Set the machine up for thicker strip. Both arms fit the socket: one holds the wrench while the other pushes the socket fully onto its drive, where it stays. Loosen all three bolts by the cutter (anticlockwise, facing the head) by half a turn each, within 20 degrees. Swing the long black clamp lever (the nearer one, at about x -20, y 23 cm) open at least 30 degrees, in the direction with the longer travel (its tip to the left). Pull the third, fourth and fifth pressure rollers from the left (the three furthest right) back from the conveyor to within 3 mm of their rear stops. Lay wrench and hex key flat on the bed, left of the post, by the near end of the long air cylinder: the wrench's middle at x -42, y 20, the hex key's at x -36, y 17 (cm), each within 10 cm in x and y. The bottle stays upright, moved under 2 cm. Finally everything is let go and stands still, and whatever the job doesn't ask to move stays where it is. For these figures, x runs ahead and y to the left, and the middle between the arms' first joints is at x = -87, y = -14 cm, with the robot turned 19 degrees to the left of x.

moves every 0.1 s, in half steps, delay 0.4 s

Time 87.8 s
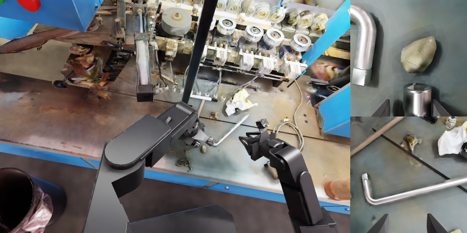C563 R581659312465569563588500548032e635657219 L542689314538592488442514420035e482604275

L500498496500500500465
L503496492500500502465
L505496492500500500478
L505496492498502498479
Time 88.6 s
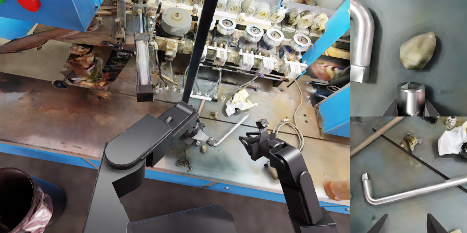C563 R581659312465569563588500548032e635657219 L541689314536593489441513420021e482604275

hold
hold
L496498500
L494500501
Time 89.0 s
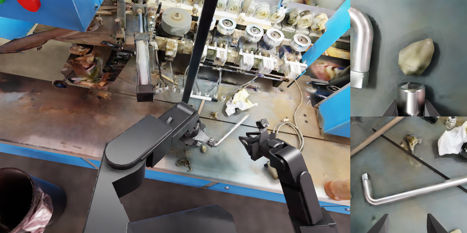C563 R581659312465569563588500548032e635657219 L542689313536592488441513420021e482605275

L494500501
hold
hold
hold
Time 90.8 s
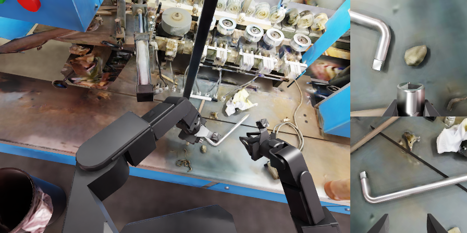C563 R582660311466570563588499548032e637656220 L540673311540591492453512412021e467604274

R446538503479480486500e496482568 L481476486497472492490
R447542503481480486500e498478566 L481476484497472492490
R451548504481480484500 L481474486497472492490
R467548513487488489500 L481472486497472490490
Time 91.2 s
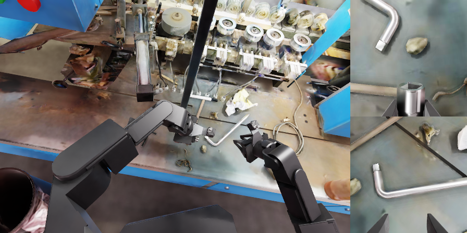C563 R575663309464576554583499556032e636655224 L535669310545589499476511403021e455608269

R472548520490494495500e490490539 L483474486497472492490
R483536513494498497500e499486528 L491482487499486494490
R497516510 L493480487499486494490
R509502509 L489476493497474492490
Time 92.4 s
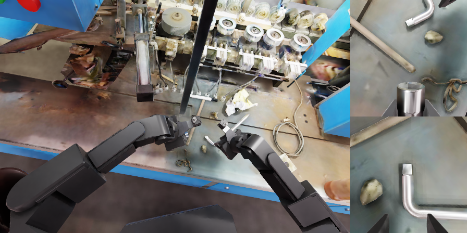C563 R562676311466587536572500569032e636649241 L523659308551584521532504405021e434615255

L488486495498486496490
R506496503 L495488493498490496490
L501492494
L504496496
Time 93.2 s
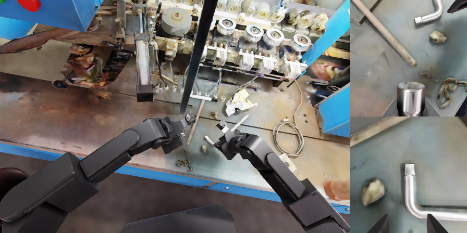C563 R561677310466587535572500570032e637648242 L520656306550583526545501411021e430617251

L504498500
L504498500
hold
hold
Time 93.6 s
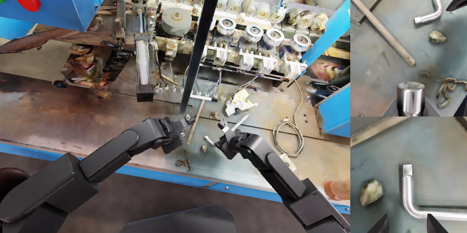C563 R562677311466587535572500569032e637647242 L520656306550582526545500411021e430618251

hold
hold
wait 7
R493518505
R489534511498498500500
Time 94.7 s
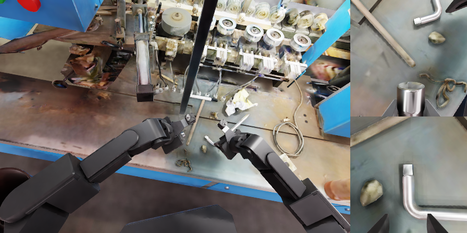C563 R562677311466587535572500569032e637647242 L520656306551582526545500411021e430618251

R491534509
R491532511
R485528511
R487524509
R491520509
R491518511e491500511
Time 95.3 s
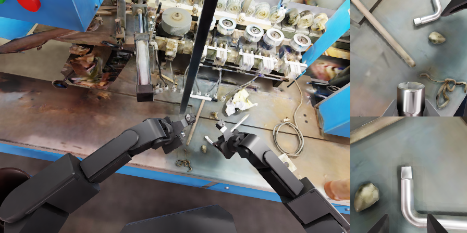C563 R561680312465587535571501570032e636647243 L520655306551582526545500411021e430618251

R489518511
R491518507
R493518507
R489518507
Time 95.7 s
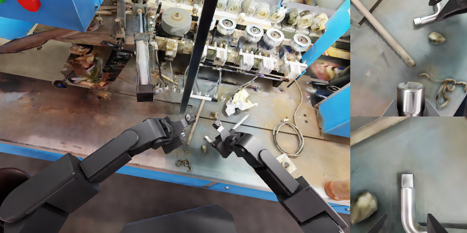C563 R559683313465587535571501570032e634648244 L520655306551582526545500411021e430618251

R490514505
R494510503
R496508504
R496506502
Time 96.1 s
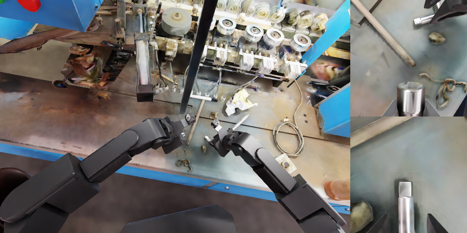C563 R558686315465587535571501570032e634648246 L520655306551582526545500411021e430618251

R496506502
R496506502
R496504500
hold
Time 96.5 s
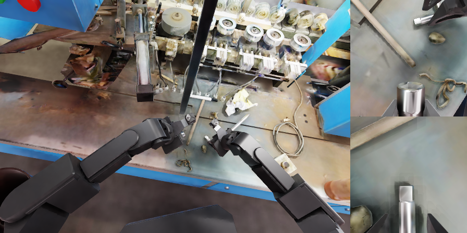C563 R557686315465587534571501570032e633648246 L520655306551582526545500411021e430618251

hold
hold
R500504500
R500508500
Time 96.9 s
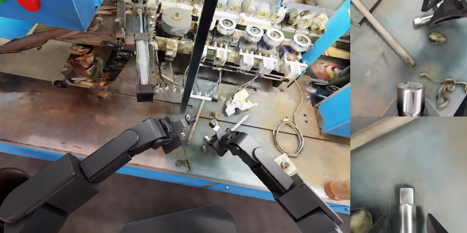C563 R557687316465587535571501570032e632649246 L520655306551582526545500411021e430618251

R500510500
R500512498
R500512498
R500512496
R500514496
R501514494
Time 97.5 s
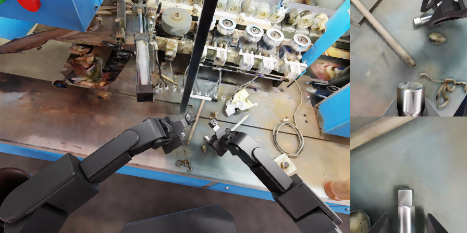C563 R557688316465587535572500570032e632649246 L520655306551582526545500411021e430618251

R501516494
R500500500500500500500
hold
hold
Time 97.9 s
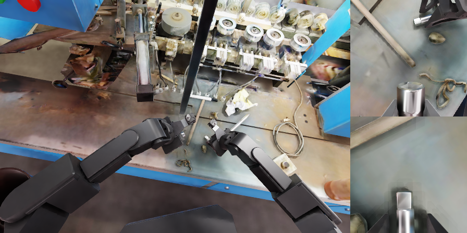C563 R557689316465587535572500570032e632649246 L520656306551582526545500411021e430618251

hold
R498502496500500500467
R499502492498498502467
R501502492498498502482
R503502494498500500487
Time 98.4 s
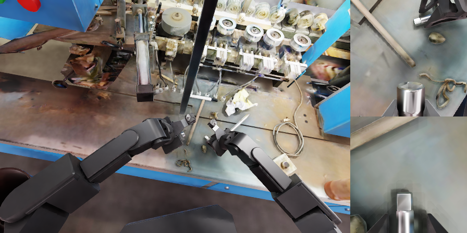C563 R557689317465587536571500570032e632649246 L520656306551582526545500411021e430618251

R505502494498500500487
R503502494500500500487
R503502494
R503502494
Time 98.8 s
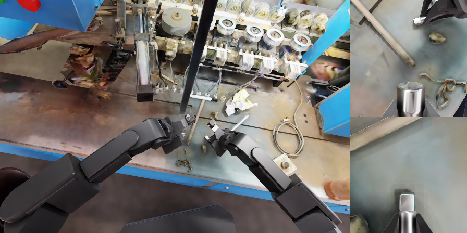C563 R556689316465587536571500570014e631649246 L520656306551582526545500411021e430618251

R503502494
R502502496
R500504496
R500504496
R501504494
R501504494
R500504496
R500504496
R500504496
R500504496
R500504496
hold
R500484498 L502496504514506503490
R500464498 L503490508528512506490
R498444502500498504490 L506486505529514509490
R495428510503496506490 L500488504529514511490
R499416516507494511490 L500490504529514511490
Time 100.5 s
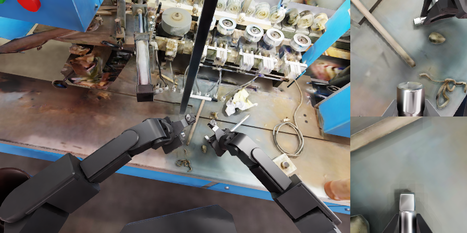C563 R556689316465587536571500570014e632649246 L520655307550582527544503410021e430618251

R498408522509490515490 L495486510529512511490
R500404522510488519490 L491486509529512511490
R500402524510486523490 L489488511529512511490
R502404520508486523490 L487488509529512511490
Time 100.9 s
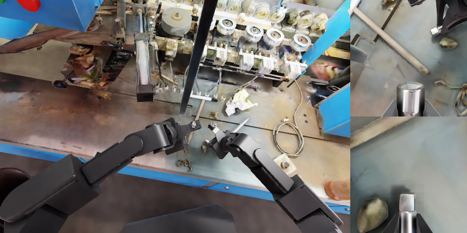C563 R556686311463589528570506571014e633649246 L523653308550577540535524409021e430618251

R502406520508486523490 L489488509529512513490
R500404520508484525490e526458522 L489488509529512513490
R500406520506484525490e526456524 L491488509531512511490e491496493
R506414521506486521490 L489490509529512511490e489498491
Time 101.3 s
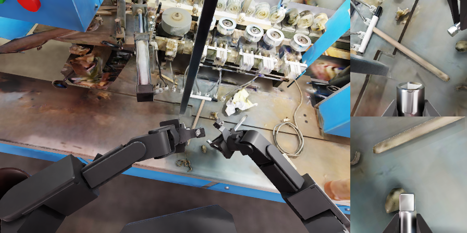C563 R556677308450584520561518577014e637645245 L524650310550570551524546414021e430617252

R505422516504486522490 L489492507527512510490
R507424517502486522490 L489492509529510511490
R510420523504488522490 L489496507527510510490
R510416525504488522490 L491496505527512510490
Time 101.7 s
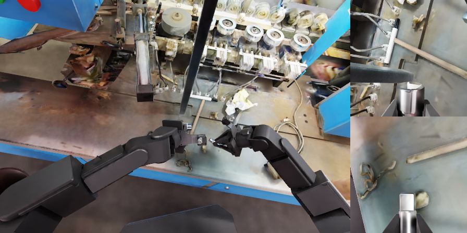C563 R555665306434575510546530584014e642640246 L525646313551560562512566426021e429615252

R508418521504488522490 L489494507527512510490
R508438525507496515490e512466523 L489494507527510510490
R507458529510502505490e512468519 L489492511529510511490
R510468525508502499490 L489492509529512511490
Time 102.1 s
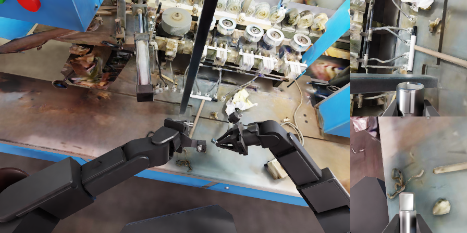C563 R554656302422563497529540587014e644637247 L526643315554548569501582442021e429615251

R500470522508502503490 L487492511529510513490
R498466522508502505490 L485494513529508513490
R500466522508502505490 L489492515527510510490
R500472518506502503490 L487498515525510510490
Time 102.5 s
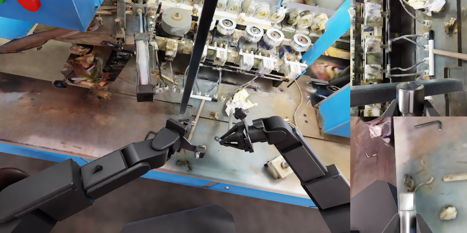C563 R555651302419558493523543587014e645634249 L527641316558536573491592462021e428615251

R501484512e505484509 L482500520527506512490
R503492506e507486507 L482504522525504512490
R504498502 L484502521525506512490
L488502519523506510490e500502498
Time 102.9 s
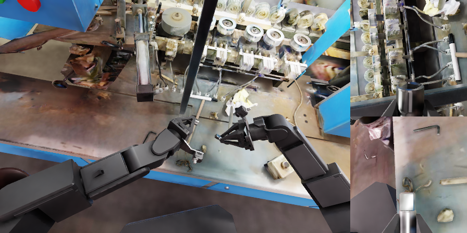C563 R555648304418557494523542588014e646633250 L530637316565523573483597485021e428614251

L492504517521504510490e502504500
L499508514517502508490
L509512507515504507490
L524520498510504505490
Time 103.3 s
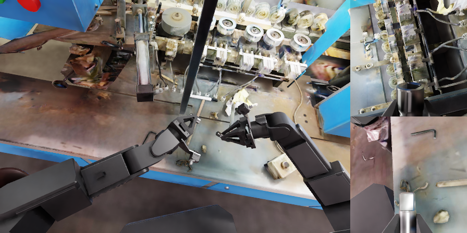C563 R555647305418557496524540588014e646631251 L531635317570512571477597506021e428613252

L527526494
L523526494500500504490
L514520497
L510518499
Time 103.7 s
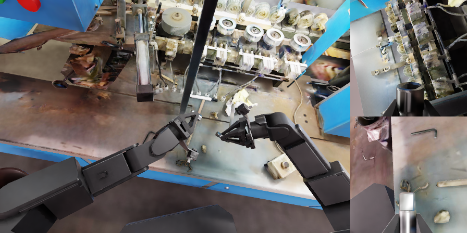C563 R555647305418557495523541588014e646631251 L532633318572505570473594522021e429614252

L510518497
L512518495
L512516495
L512516495
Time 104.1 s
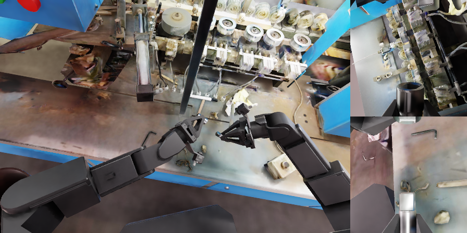C563 R555647305418557495523541588014e646631251 L537635317572504569473593523021e433616254

L510516497
L504514498
L500510502
L498510502
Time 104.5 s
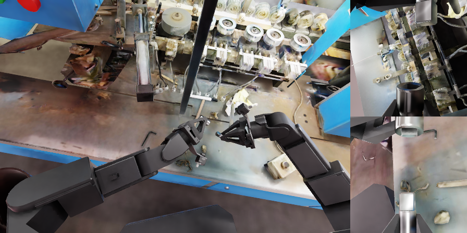C563 R555647305418557495523541588014e646631251 L539637316572504569472593523021e434617255

L498510502
L498510502
L498508502
L496506504
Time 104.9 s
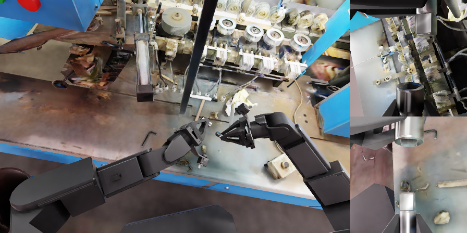C563 R555647305418557495523541588014e646631251 L541637315572505569472593523021e435617255

L496504504
L498502504
hold
hold
hold
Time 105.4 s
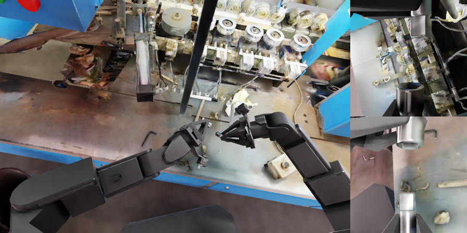C563 R555647305418557495523541588014e646631251 L541638315572505569472593522021e435617255

hold
L509504493502502498490
L515510487504502496490
L515514487
L515516487500502498490
L511508491
L513510489502500498490
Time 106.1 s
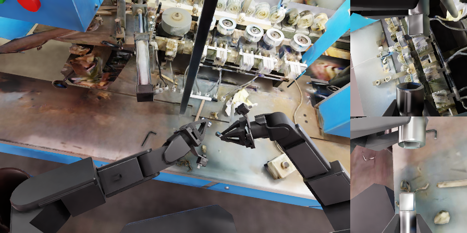C563 R555647305418557495523541588014e646631251 L541638315572504569472593524021e435618255

L511508489
L511508491498502498490
L509506493500502496490
L511508491
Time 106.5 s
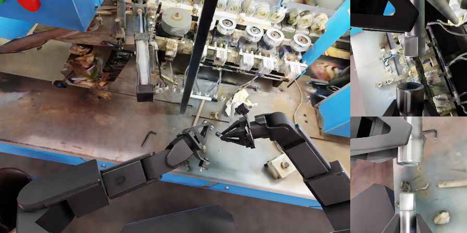C563 R555647305418557495523541588014e646631251 L543640313573502569473593526021e437620255

L513514489500500498490
L509508493
L507504495
hold
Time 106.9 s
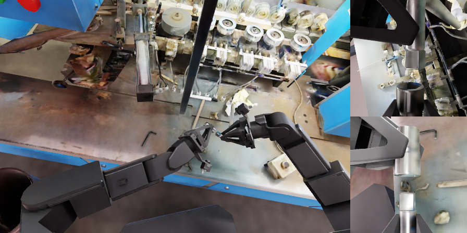C563 R555647305418557496523541588014e646631251 L545641312573500568475593527021e438622255

hold
L504502496
L508502497
L510504495
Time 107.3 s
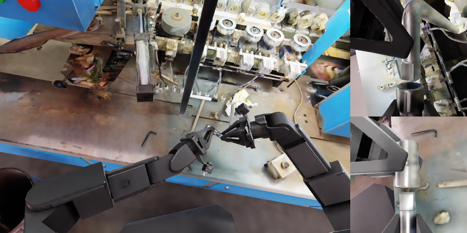C563 R555647305418557496523541588014e646631251 L546643311573500568475593527021e439623255

L510504495
L508506497
L510506495
L511506493
L510504495
L507502495
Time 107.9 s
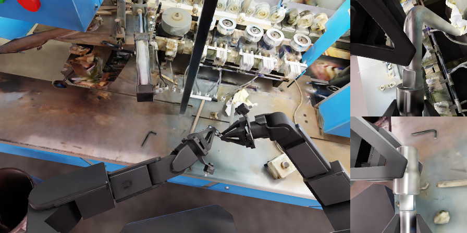C563 R555647305418557496523541588014e646631251 L548643310573499568475593527021e440624255

L506500497
L504500496
L505502494
L504502496
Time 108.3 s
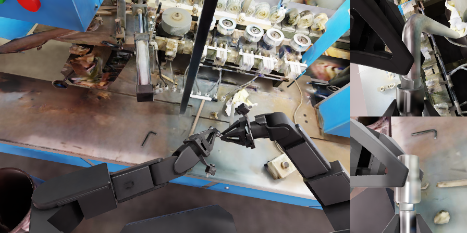C563 R555647305418557496523541588014e646631251 L549644309573499568475593527021e442625256

L504502496
L504500496
L504500496
L504500496
L502500496
L502500496
hold
L506504497
L512506495
L517506491
L517506491
L519506488
L523508486
L526510482
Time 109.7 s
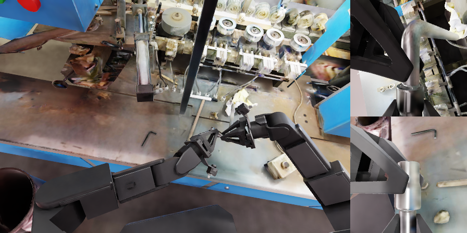C563 R555647305418557496524541588014e646631251 L550645309573499569475593527021e443625256

R496498498 L528512480
R494498497 L526510480498506500490
R492496497 L528512476498508500490
R490496495 L531512473498508500490
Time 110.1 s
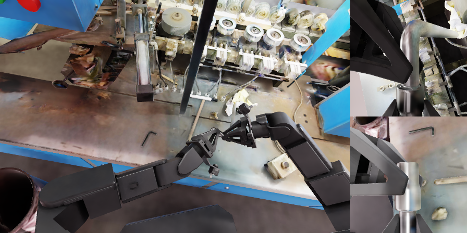C563 R557647306419558496525541588014e647630251 L551645310571499570475593527021e444626256

R490496495 L531514473498508500490
R488494495 L535514471496508500490
R486494495 L539516467496508500490
R486492495502496504490 L539514467496508500490
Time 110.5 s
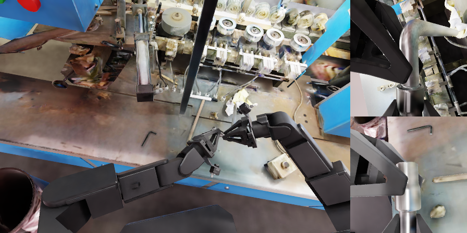C563 R557648306419559496525541588014e647630251 L552645310571498571474593528021e445627257

R485492493501496506490 L537514467496510500490
R483490492503496506490 L535512467496512500490
R481488492503498506490 L533510467496512500490
R481488492503498506490 L533510467496510500490
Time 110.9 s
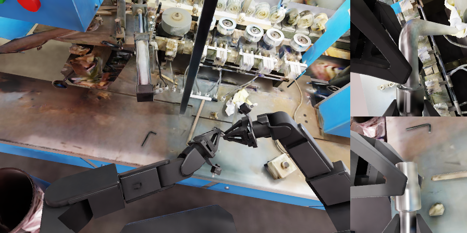C563 R558648306420559496526541588014e647630250 L553646310570498572474592528021e446628257

R481488492503496506490 L533510467496510500490
R481488492503496506490 L533510465496510500490
R481488492503496506490 L533508465496512500490
R481488492501496506490 L533508465496512500490
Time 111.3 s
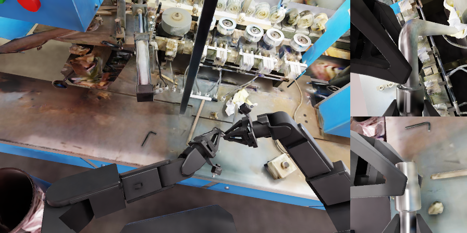C563 R558649306420560496526541588014e647630250 L553646310570498572474592528021e447628257

R481488492501496506490 L527506472498510500490
R481488492503496506490 L520504478498508500490
R481486492503498506490 L514504483498506500490
R481486492503498506490 L509502487
R481486492503496506490 L507502491500504500490
R481486490503496506490 L503500494
R481488490503496506490 L498500498500502500490
R481488490503496506490 L494498501
R481488490503496506490 L494498499
R481488490501496506490 L494500499
R481488490501496506490 L494500499
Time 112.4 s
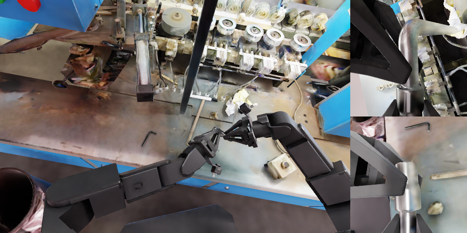C563 R558649307420560496526541587014e647630250 L553646310570498572474592528021e447628257

R481488490501496506490 L494500499
R483488490501496506490 L494500499
R483488490501496506490 L494500499
R481488490501496506490 L496500500
R481488490501496506490 L496500500
R483488490501496506490 L496500500
R483488490501496506490 L498500498500500500515
R483488490501496506490 L500502498500500500515
R483490490502496504490 L498502498500500500520
R489492493 L494498501500500500509
R494494495 L466486517
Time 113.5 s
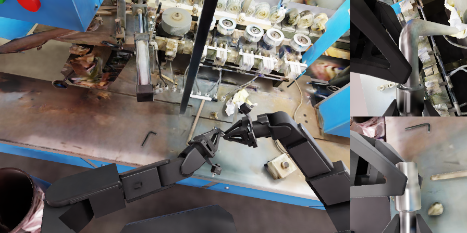C563 R558649307419559496526541587014e647630251 L553646310570498571475593528022e447628257

R498496498 L441478529
L422476537500500504500
L418474545499504506500
L432470544499512506500
